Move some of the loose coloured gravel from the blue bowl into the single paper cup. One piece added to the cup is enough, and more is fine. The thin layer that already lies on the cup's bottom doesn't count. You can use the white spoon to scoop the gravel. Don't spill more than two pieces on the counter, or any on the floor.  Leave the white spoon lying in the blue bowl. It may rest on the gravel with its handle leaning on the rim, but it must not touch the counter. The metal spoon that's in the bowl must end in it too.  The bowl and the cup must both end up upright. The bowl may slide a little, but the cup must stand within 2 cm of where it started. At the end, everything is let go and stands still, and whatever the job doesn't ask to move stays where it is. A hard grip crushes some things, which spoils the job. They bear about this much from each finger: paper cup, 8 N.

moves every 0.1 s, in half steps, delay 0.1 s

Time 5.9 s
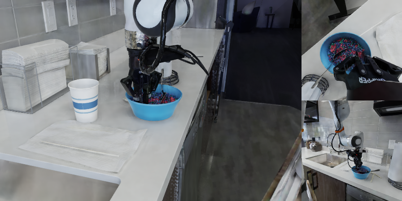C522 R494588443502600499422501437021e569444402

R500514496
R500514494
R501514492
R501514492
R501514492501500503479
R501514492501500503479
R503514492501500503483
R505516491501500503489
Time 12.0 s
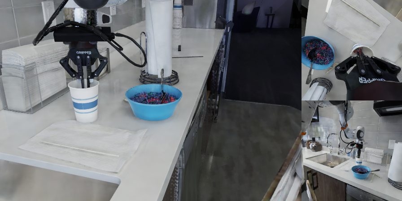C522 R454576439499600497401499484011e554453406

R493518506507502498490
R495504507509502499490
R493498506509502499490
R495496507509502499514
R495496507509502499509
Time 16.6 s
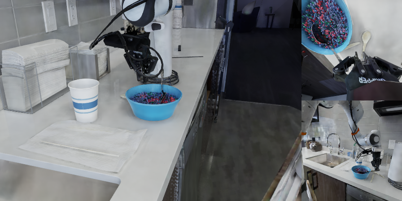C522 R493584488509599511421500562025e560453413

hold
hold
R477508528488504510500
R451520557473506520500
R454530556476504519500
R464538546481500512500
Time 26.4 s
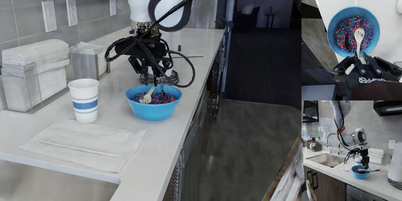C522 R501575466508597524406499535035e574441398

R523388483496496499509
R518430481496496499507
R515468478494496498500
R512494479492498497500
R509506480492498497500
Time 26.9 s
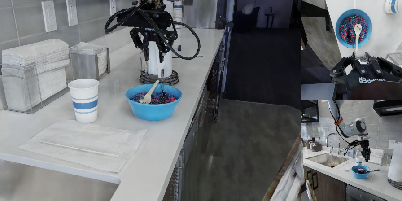C522 R503560467507596526406498534045e583437391

R507504481492498497500
R506502485494498498500
R504500489
R503498492
R503496497
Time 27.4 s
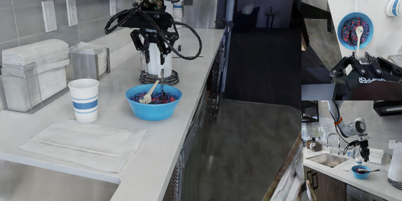C522 R504561464508597523406500534045e583437391

R504496501
R503496503
R503498503
hold
hold
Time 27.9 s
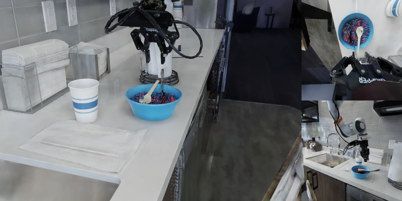C522 R504560464508597523406500534045e584437391

hold
hold
hold
hold
hold
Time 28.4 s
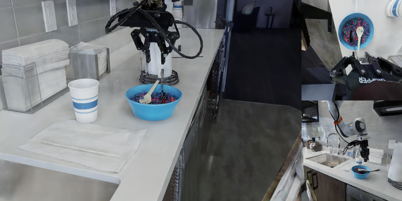C522 R504560464508597523406500534045e584437391

hold
hold
hold
hold
hold
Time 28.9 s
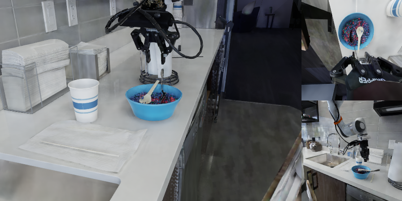C522 R504560464508597523406500534045e584437391

hold
hold
hold
hold
hold
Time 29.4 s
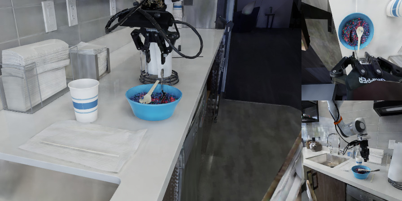C522 R504560464508597523406500534045e584437391

done
